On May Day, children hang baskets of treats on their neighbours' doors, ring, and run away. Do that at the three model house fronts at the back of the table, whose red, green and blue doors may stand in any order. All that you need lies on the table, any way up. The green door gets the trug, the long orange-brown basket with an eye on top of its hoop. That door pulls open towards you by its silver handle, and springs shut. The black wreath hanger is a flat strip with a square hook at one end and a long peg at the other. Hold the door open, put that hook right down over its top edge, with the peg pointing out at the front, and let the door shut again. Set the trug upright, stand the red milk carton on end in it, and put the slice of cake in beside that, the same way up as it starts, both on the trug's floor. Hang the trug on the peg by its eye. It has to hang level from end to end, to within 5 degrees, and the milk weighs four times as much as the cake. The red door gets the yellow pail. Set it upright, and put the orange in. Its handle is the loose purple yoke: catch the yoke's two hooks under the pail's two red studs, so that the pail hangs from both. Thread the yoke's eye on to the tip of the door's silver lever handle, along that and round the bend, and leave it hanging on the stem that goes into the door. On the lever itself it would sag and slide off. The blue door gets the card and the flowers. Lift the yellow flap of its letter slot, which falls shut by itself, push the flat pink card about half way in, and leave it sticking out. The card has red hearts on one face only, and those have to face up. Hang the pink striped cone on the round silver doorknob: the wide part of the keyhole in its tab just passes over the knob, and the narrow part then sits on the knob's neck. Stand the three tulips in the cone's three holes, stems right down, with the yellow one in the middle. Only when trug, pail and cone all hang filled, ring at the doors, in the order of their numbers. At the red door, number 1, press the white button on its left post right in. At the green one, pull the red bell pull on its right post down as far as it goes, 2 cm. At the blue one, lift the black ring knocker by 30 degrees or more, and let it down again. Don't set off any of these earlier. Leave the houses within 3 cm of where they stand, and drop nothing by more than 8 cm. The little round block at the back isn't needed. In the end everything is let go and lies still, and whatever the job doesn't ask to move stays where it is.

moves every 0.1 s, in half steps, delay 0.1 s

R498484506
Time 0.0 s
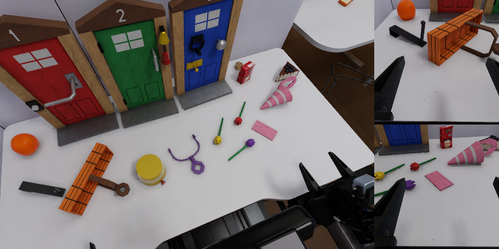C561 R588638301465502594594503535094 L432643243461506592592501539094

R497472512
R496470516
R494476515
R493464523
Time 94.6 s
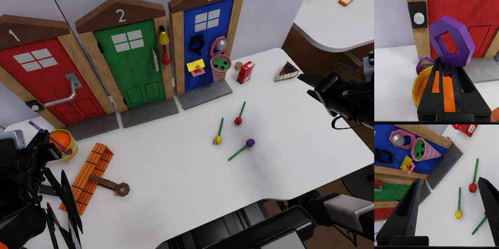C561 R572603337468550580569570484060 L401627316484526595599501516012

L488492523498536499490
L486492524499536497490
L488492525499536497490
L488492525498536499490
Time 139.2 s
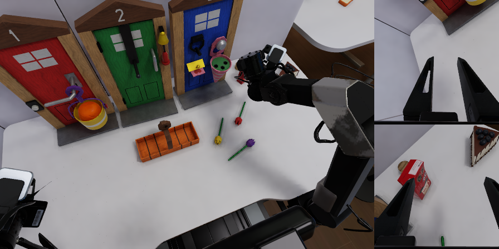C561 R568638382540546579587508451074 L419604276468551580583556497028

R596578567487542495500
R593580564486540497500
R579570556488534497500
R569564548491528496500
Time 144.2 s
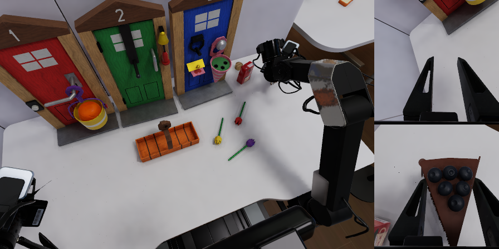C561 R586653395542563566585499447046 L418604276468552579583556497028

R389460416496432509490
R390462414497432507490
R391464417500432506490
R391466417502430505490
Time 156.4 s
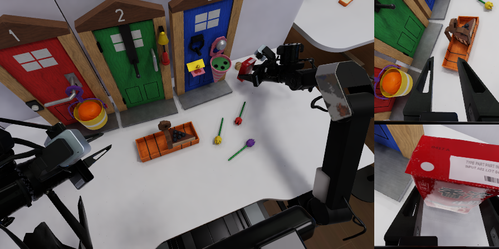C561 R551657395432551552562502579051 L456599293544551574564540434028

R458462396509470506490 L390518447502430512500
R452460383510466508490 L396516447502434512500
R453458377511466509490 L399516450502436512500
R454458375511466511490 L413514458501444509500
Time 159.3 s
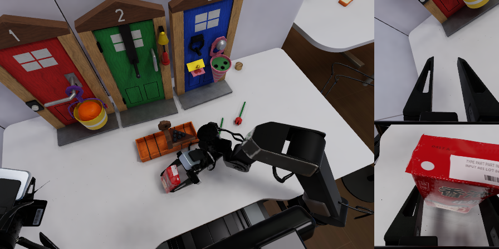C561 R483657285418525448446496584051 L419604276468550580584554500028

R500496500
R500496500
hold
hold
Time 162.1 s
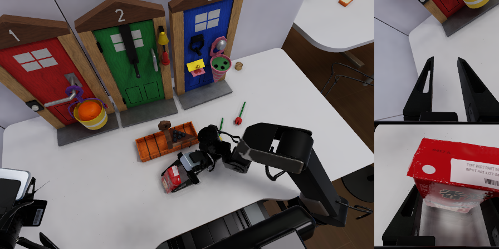C561 R483662286417524449446495584061 L419604276468550580584554500028

hold
hold
hold
hold
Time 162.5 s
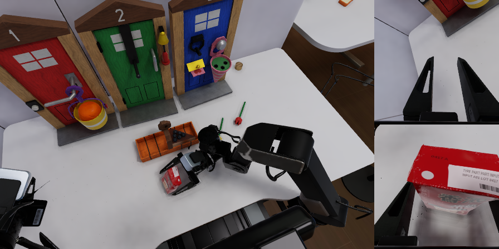C561 R483661286417524449446494584071 L419604276468550580584554500028

R519494512 L517510505499510497540
R538488524 L536522508497520492540
R555478540500506500500 L559544513493532486535
R561472546500510500500 L575558518490540483516
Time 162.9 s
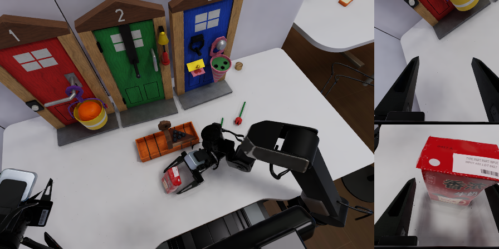C561 R488661287418524449446495584071 L423607277478553582587549492066

R572456551502528496500 L594574519488550478505
R579442556503544493500 L604578521488556476500
R593420557506554491500 L606586521486558475500
R603408559508558490500 L608586520486560475500
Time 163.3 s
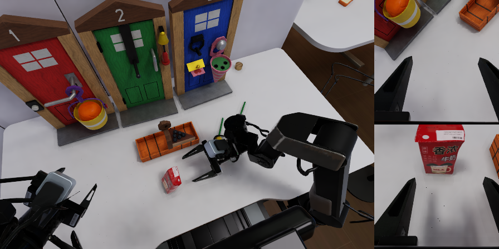C561 R501655297411530467465498594071 L442620281516558580585534459076

R607396561511560494500 L608588520485560474500
R607388561512560496500 L609588519485560474500
R608390559513560495500 L601584517486556477500
R610392560513562495500 L595580515487552479500
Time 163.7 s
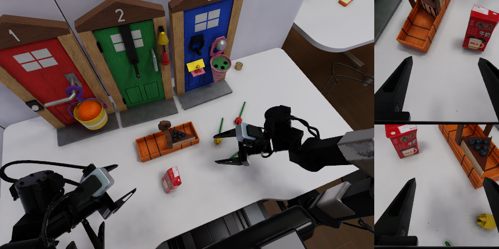C561 R521642309409542506505498600071 L464635284557557560564515425076

R608388559515562495500 L581564513490544483500
R608392557516560493500 L570554513492538484500
R608396557514560493500 L552538510494528489500
R610400558512562492500 L538532507495520491500
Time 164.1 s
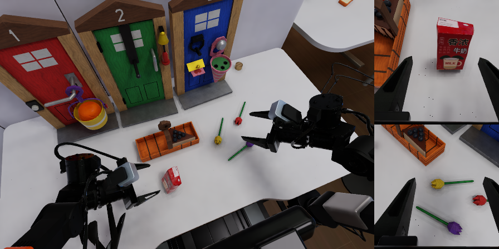C561 R542626321424548544545490589071 L479646287577552536542502409076

R606408554510558491500 L520514504500512496500
R600416551510556491500 L507504503
R583432547507548492500 L503500503
R568446541503540493500
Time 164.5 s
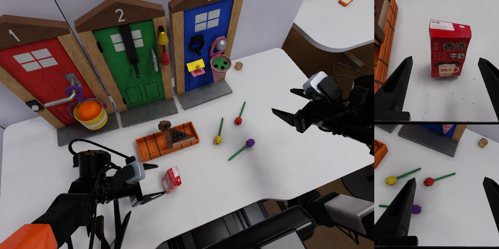C561 R562611332451550572574480564071 L482649287581550531536499407076

R550462531502528494500
R537474526502522496500
R522488515499512497500
R508496507
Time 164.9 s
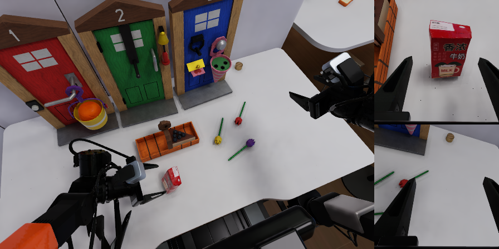C561 R571603337467549580584476549071 L482649287581550530535500406076

R502500505
hold
hold
hold
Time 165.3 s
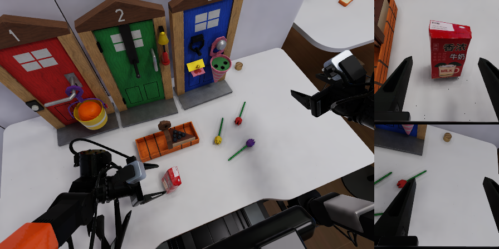C561 R572603337468550581584476548071 L482649287581550530535500406076

hold
hold
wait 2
L512512496501502498500
L523522496499504497500
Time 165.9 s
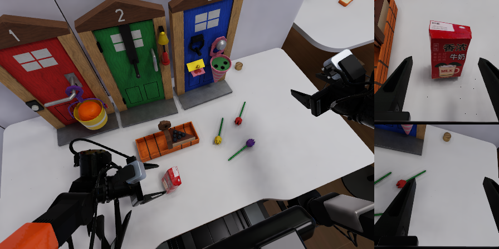C561 R572603337469550581585476548071 L483649288582549531534502406076

L525530491497504497500
L516522493
L512516496
L511514500
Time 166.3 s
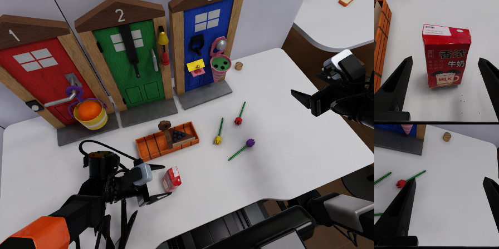C561 R572603337469550581585476548071 L487653288583547529532501405076

L513514499
L507512499
L507510499
L508510501
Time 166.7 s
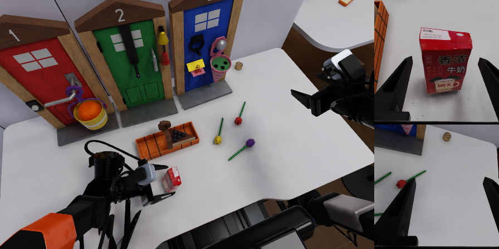C561 R572603337469550581585476548071 L489654288583547529532502405076

L513512501
L509510499
L505508498497500501460
L501504498497500501460
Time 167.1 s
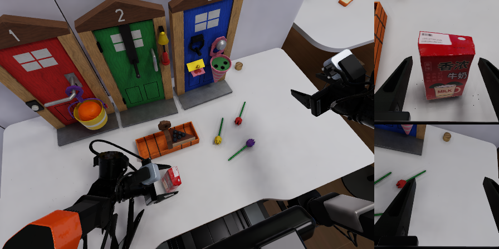C561 R572603337469550581585476548071 L491655289583547529532501405070

L499504497497500501460
L499504497496500500460
L499504497496498500460
L499504497497498501460
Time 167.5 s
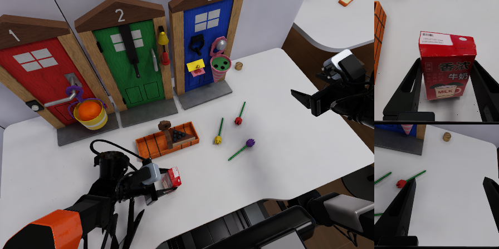C561 R572603337469550581585476548071 L491655289583548528532501405051

hold
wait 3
L498476499
L498452499
L491436505504502495490
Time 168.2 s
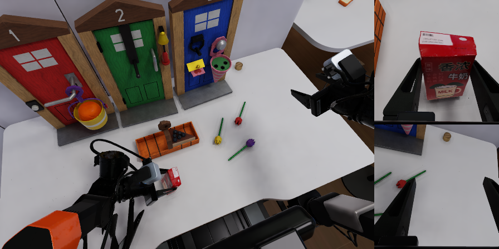C561 R572603337469550581585476548071 L490655287582551527533497406051

L484426517510502491490
L456450528512498487490
L438472531511496483490
L432486546510492480490
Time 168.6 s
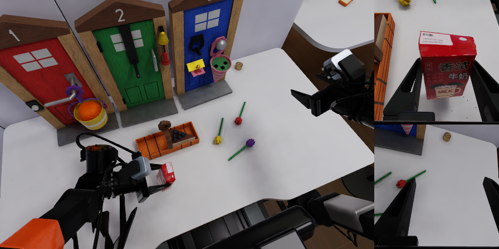C561 R572603337469550581585476548071 L486646290585544528532499405051

L438490557510492480490
L458488582514494482490
L474486602513496484490
L490490604512500486490
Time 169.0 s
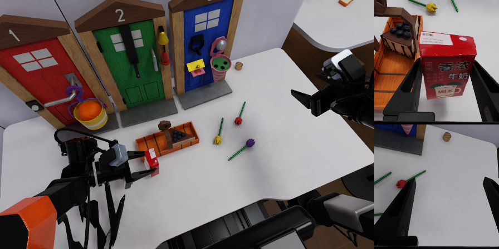C561 R572603337469550581585476548071 L476645302588532535537498407051

L497492598513502488490
L497494576513502490490
L498494558509502493490
L501492529508502497490
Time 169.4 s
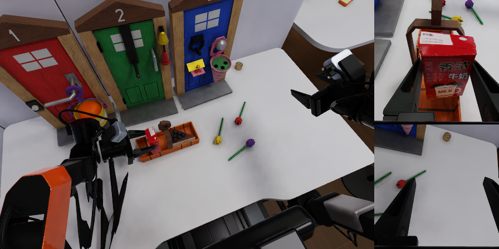C561 R572603337469550581585476548071 L474646319590523537538497408051

L502486512509502499490
L503486503507504499490
L501488503505502498490
L501488503
